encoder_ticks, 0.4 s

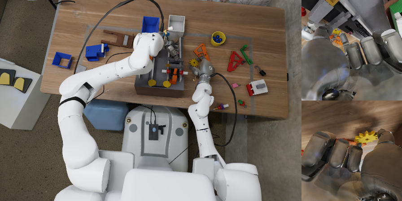R joints -68 -5 -15 -112 -64 -39 17, 551 -175 24, 38 31 -87, -66 75 -1, 45, tips -65 -134 237, -63 -192 239, -29 -143 139, -8 -144 134, 11 -149 126. L joints 3 33 62 -118 26 57 -57, 507 -47 199, -34 -21 -92, 93 4 -35, 22, tips -62 151 219, -62 182 221, -33 153 124, -12 156 120, 8 161 112. Camera 107 43 1037, 20 2 -98, 8 -100 0
1273,1994,1880,778,1324,1600,2236,45,-65,-134,237,-63,-192,239,-29,-143,139,-8,-144,134,11,-149,126,2079,2428,2750,704,2343,2701,1400,22,-62,151,219,-62,182,221,-33,153,124,-12,156,120,8,161,112

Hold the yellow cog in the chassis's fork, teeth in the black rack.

1273,1991,1881,765,1319,1596,2238,0,-65,-134,237,-63,-193,239,-29,-143,139,-8,-144,134,11,-149,126,2079,2428,2750,704,2343,2701,1400,24,-62,151,219,-61,181,220,-33,153,124,-12,156,120,8,161,112
